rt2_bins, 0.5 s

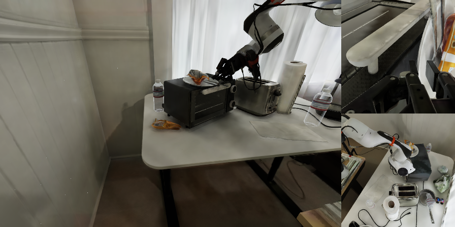R 609 323 227, -11 83 -55, -12 53 84, 19. Camera -81 684 413, 87 -17 -46, -19 -98 0

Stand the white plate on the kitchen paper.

0 128 128 129 130 128 129 254
